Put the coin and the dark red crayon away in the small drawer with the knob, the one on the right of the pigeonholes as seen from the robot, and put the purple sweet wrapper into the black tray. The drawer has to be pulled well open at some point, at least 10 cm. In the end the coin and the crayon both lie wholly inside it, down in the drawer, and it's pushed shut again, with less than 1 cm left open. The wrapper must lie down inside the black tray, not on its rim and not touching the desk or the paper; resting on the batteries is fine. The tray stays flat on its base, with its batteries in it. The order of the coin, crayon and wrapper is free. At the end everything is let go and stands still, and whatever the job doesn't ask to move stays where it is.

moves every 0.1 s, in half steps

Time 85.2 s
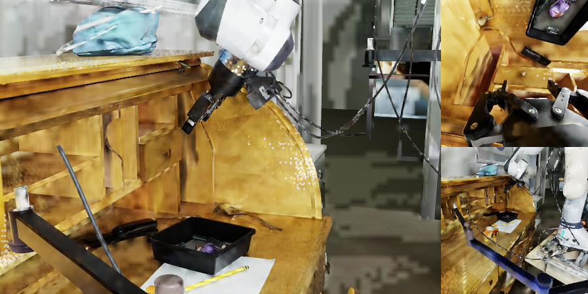C512 R484553544447579532465514408084e578450446

R497504506
R497502506
R497500506
R497498506
R497498506
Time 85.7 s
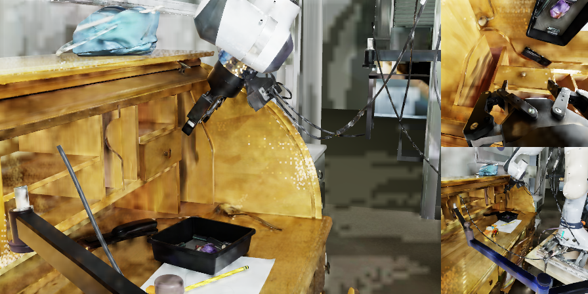C512 R484554545448579532464514408084e578450446

R498498504
hold
hold
hold
hold
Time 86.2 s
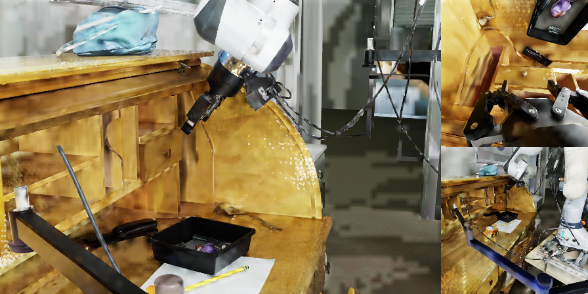C512 R484554545448579533464514408084e578450446

done
